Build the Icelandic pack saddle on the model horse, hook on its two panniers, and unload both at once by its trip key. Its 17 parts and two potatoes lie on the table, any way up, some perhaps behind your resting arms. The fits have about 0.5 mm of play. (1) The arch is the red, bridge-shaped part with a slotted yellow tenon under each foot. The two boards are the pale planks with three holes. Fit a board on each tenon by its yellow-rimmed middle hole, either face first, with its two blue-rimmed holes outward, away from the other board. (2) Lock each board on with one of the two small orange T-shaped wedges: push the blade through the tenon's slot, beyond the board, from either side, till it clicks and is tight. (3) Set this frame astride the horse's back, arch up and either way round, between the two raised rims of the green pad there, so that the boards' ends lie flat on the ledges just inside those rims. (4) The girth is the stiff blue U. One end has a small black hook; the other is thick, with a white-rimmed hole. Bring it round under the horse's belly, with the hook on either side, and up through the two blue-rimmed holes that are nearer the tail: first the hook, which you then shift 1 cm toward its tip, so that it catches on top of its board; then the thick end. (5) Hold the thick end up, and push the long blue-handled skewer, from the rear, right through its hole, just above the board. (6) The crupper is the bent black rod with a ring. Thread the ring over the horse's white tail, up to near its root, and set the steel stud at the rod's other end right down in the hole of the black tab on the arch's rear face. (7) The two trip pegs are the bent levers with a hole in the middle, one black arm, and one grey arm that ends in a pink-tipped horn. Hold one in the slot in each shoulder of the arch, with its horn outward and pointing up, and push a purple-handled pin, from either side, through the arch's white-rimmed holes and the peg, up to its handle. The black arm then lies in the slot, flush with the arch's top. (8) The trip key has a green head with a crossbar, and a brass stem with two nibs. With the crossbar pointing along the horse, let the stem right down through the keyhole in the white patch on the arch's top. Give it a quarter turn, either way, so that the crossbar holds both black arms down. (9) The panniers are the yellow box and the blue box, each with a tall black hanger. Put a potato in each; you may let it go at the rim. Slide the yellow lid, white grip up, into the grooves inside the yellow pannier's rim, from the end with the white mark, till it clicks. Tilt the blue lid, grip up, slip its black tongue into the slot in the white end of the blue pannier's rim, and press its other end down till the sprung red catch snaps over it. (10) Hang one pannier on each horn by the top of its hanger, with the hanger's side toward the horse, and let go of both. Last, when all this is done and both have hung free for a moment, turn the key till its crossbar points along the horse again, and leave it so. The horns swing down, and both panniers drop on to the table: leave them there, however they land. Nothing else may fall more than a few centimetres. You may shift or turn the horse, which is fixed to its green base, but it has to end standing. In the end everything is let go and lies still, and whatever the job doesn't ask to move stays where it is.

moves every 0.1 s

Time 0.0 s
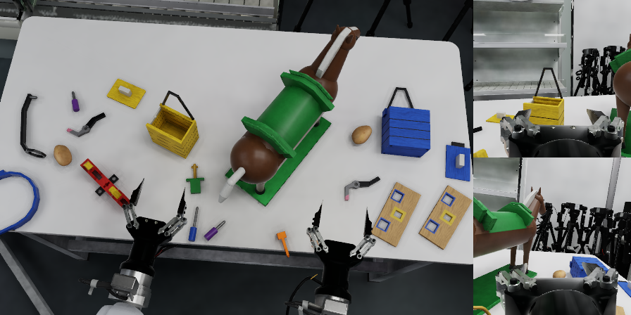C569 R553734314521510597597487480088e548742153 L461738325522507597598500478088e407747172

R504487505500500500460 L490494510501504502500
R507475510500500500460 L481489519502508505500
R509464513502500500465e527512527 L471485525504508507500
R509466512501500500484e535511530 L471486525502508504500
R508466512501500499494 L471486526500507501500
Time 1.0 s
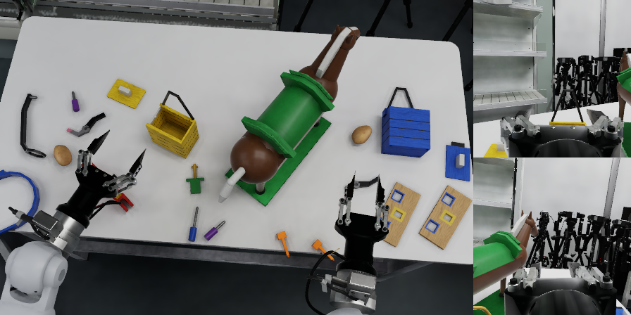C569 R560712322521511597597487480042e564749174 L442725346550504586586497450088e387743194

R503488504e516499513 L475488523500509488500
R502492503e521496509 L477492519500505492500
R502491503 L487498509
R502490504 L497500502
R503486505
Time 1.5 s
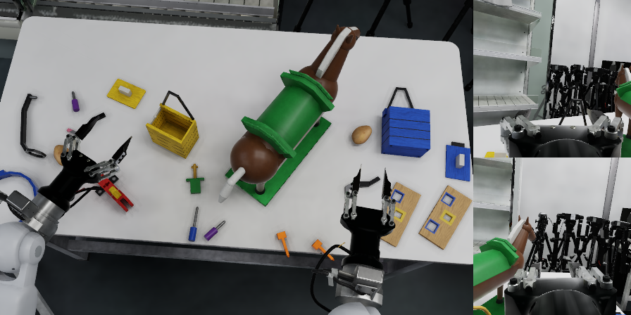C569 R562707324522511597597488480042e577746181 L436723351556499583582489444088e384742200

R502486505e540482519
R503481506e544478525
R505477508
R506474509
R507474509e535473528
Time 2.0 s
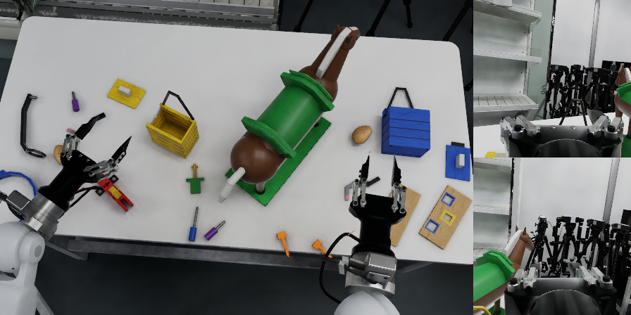C569 R564698328521511597597488480042e595736193 L436723351556499583582489444088e384742201

R508474509e533471526
R507477509
R507481508
R506485506e517480512
R505487505e519477509
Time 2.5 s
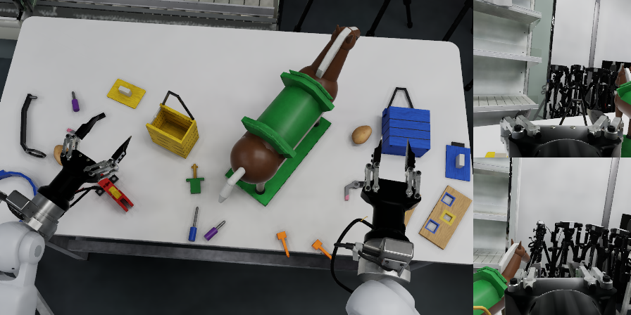C569 R567689331521511597597488480042e607726203 L436723351556499583582489444088e384742201

R504490504
R503492504
R504493503e515478504
R504493503e519471503
R503493503
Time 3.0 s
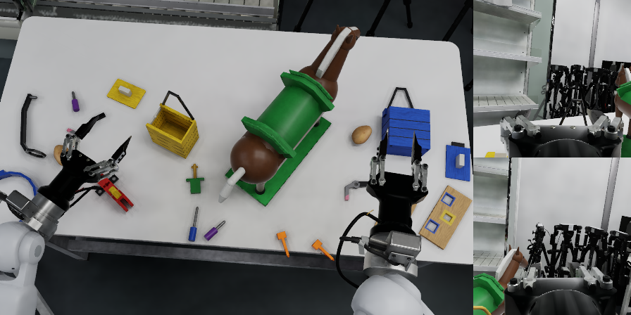C569 R568685333521510597597487480042e613716205 L436723351556499583582489444088e384742201

R502495503
R502497502e509483500
Re509483498
hold
hold
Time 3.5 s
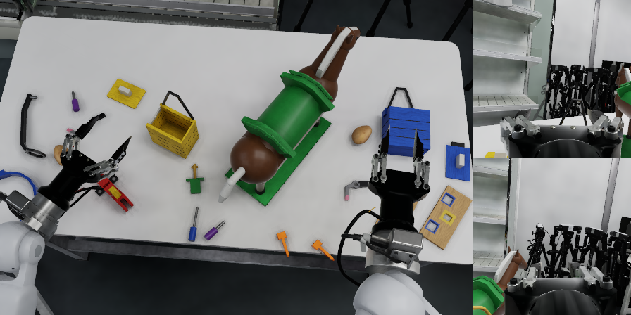C569 R568684333521510597597487480042e615712206 L436723351556499583582489444088e384742201

hold
hold
R498502501500499501500e500499500
R490507503498498504500e497505506
R477515507496496508500e491513516
R461518511495492511500e486520525
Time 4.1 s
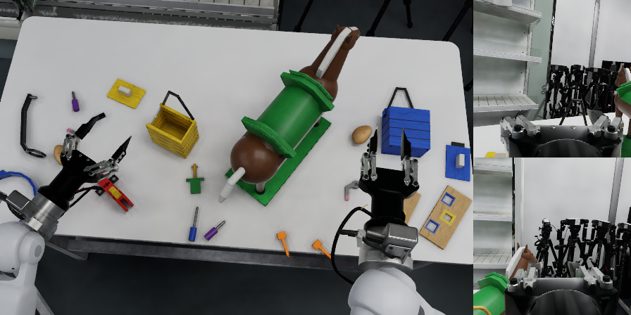C569 R562688335516516598599495485042e613716212 L436723351556499583582489444088e384742201

R443519512494489514500e480522534
R424517511493485515500e475521546
R406511507492481513500e470517555
R391505500492478511500e465510564
R378497489493475508500e461500569
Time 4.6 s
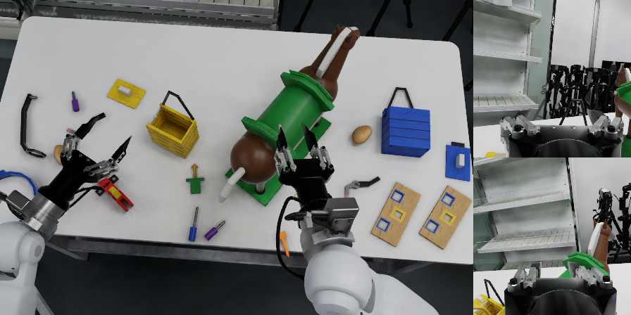C569 R516695339479529593597518516042e599723237 L436723351556499583582489444088e384742201

R374494476494473503500e458489571
R377492463496472498500e456479570
R386495452497473493500e455470565
R401500446498475490500e456462559
R418506445500478488500e460458549
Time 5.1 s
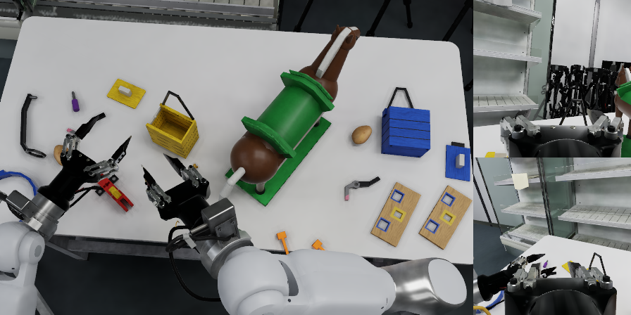C569 R457693318442540571580514558042e578712270 L436723351556499583582489444088e384742201

R437511450502482486500e464459539
R454513458502485487500e470464529
R471512470502489490500e479472519
R486509484502495494500e488483510
R494504494501498497500e494492504
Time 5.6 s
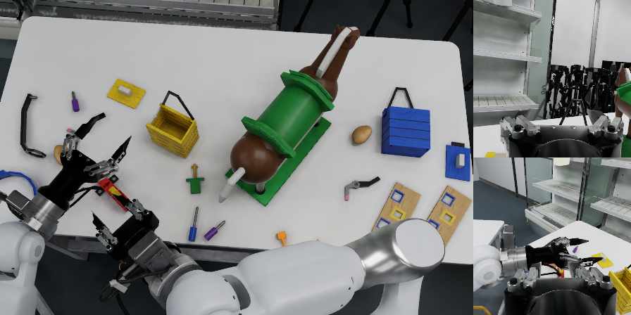C569 R439699302436549560568500573042e567698282 L436723351556499583582489444088e384742201

R498501498
R500500500
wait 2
R500515503
R500530506
R502533505e516495496
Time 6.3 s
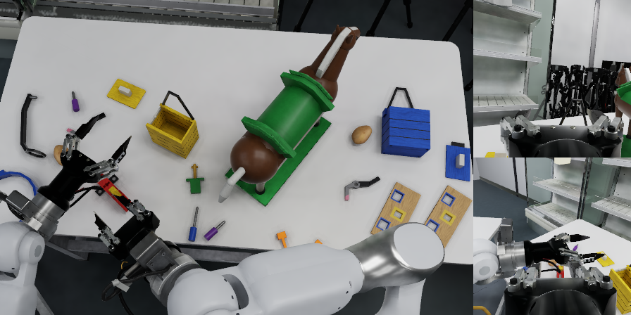C569 R438705304436549560568499573042e568700280 L436723351556499583582489444088e384742201

R501531505e517485499
R502532509
R501533505
R501534505e509495498
R501535507e509492499
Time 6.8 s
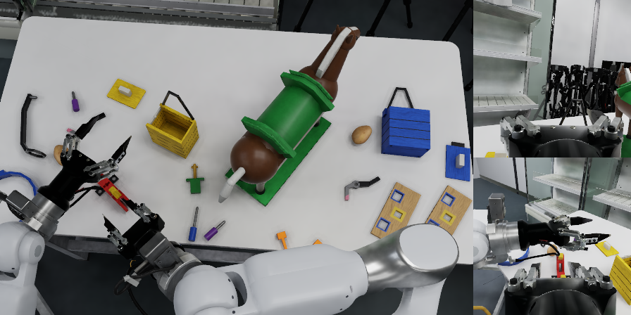C569 R438720307436548560568500573042e574698279 L436723351556499583582489444088e384742201

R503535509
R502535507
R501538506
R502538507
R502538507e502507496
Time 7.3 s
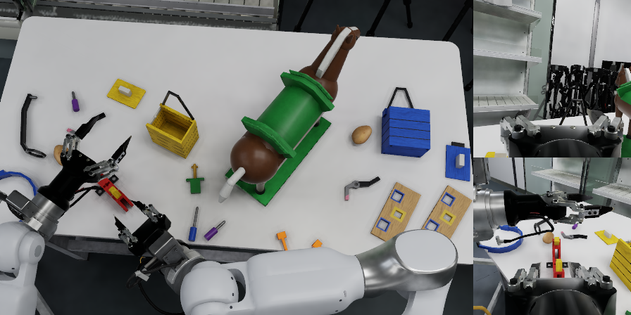C569 R439737310436548560568499573042e576701276 L436723351556499583582489444088e384742201

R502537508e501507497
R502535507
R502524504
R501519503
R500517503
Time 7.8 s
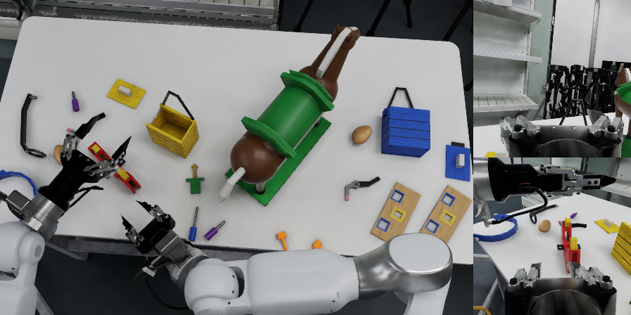C569 R439750313436549560568499573042e577704275 L436723351556499583582489444088e384742201

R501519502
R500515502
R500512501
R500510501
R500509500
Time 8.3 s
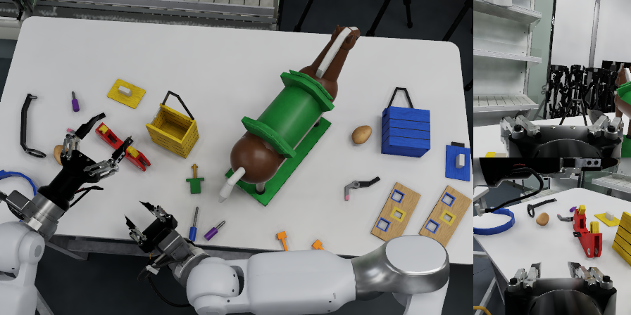C569 R439756315437549560568499573042e576706274 L436723351556499583582489444088e384742201

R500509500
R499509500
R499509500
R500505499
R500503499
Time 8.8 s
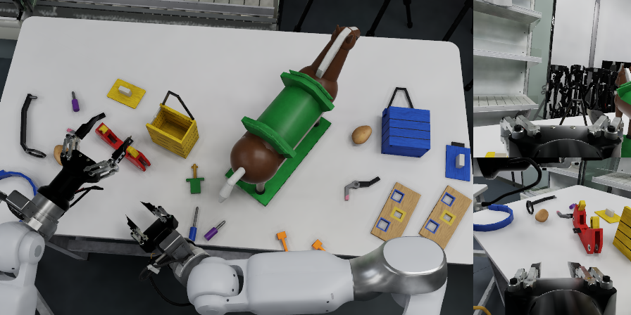C569 R439758315437549560568499573042e576707274 L436723351556499583582489444088e384742201

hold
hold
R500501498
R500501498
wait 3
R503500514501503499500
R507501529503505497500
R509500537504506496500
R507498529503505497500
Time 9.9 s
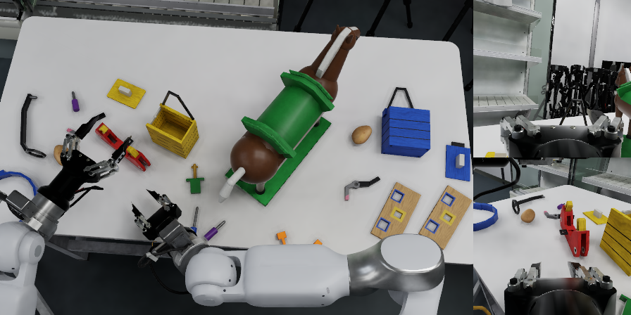C569 R442759324442550565572494569042e575707275 L436723351556499583582489444088e384742201

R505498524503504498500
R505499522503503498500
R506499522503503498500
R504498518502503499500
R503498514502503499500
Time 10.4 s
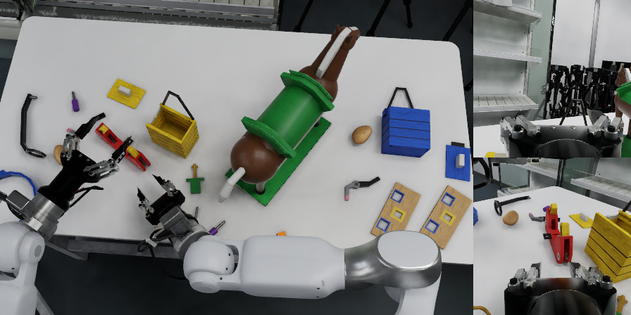C569 R444760333447549569575490565042e573706276 L436723351556499583582489444088e384742201

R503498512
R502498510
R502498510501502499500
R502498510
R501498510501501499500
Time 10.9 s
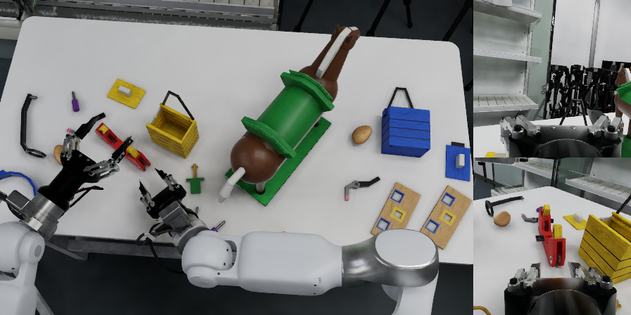C569 R445760337449549571577488563042e572706277 L436723351556499583582489444088e384742201

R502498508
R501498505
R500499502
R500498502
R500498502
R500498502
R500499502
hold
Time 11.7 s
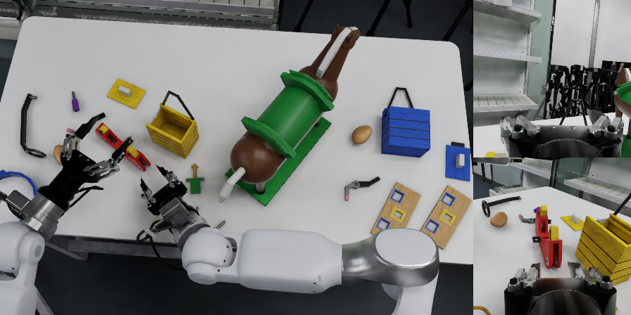C569 R446759338450548571577487563042e572705277 L436723351556499583582489444088e384742201

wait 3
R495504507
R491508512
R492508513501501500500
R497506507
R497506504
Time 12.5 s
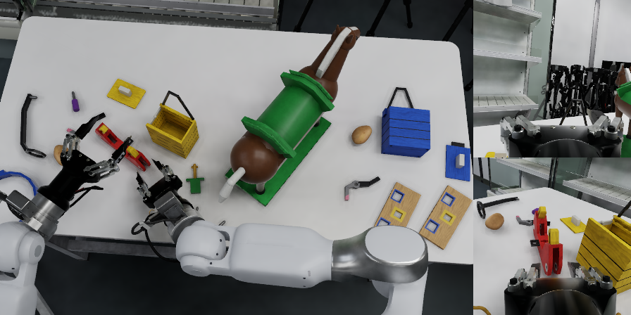C569 R443761343450548572577487562042e568706278 L436723351556499583582489444088e384742201

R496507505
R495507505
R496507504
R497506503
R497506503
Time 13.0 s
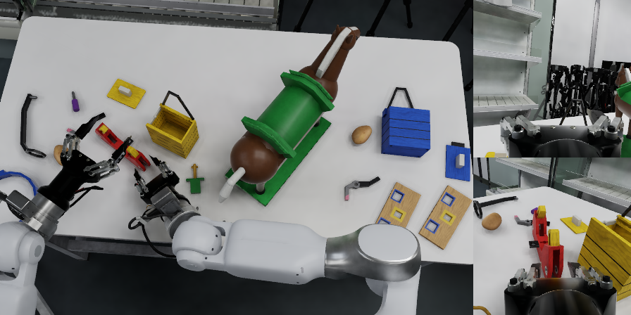C569 R441763346450548573577486562042e565707279 L436723351556499583582489444088e384742201

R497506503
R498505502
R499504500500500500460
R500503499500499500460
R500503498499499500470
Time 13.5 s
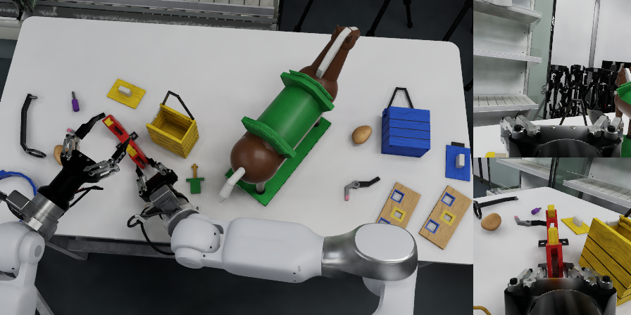C569 R440764347450547572577487562024e564707279 L436723351556499583582489444088e384742201

R501503499499500500476
R501503499500500500476
R501503499500500500476
R501503499
R501503499
R501503499
R500502499
R500502499
R500502499
R500502499
R500502499
R500502499
R500502499
R500502499
R500502499
R500502499
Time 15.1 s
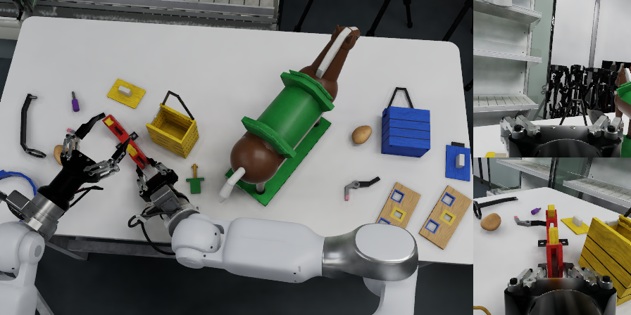C569 R440764347450547573577487562024e565707279 L436723351556499583582489444088e384742200

R500494499 L500496485500502495460
R500486499 L500493470499504489460
R500481499 L499494469498504489466
R498474502 L498493469498503488485
R497470504 L498490466498502487494
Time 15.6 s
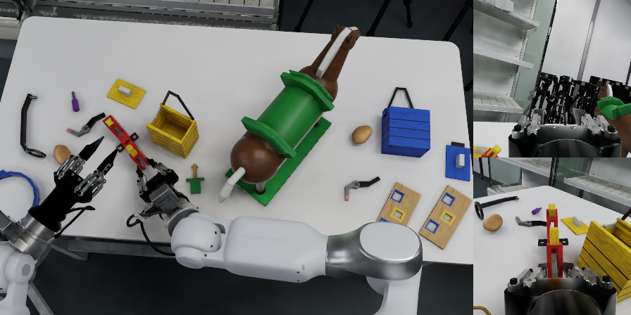C569 R441760346450549571577487563024e566705279 L435719338560491579575473440045e387742189

R497471504 L498492467498501488500
R499467496504498504490 L498489468498500488500
R501462489507496506490 L497488466497500486500
R501463487507496506490 L497489469498500488500
R499465483508494508490 L496489470497500488500
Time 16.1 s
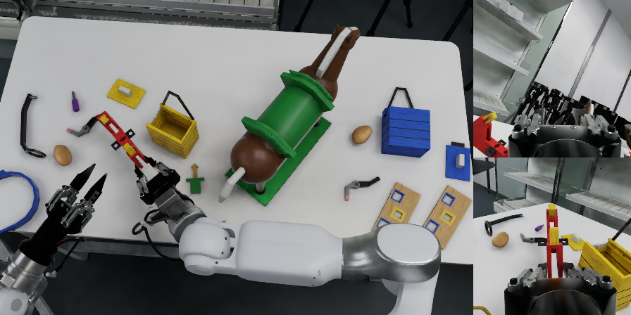C569 R442748341444541572575487565024e573702278 L433713322557481580566453441044e395741172

R500464481510492510490 L495487468496500485500
R502473485508494508490 L496489473497500488500
R501474484509494508490 L496489474497501488500
R501470481512492510490 L494485470497502485500e507482470
R502480487508494507490 L495491478498501489500e498482476
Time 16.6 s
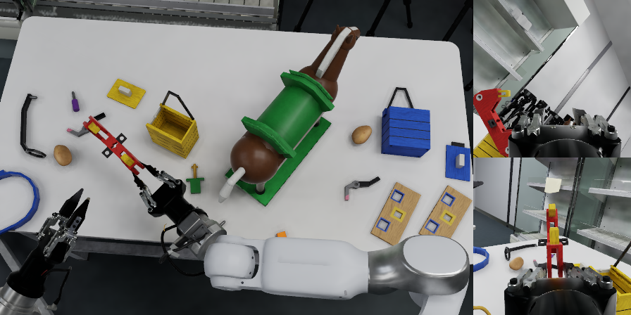C569 R443737333431520570568485572024e583701273 L430707308553472580551435444044e402737159

R501480486508494508490 L499499491499501497500
R501470482512491512490 L501500498
R505472480512491512490
R505471480512491511490
R504469479513491511490 Le491493498
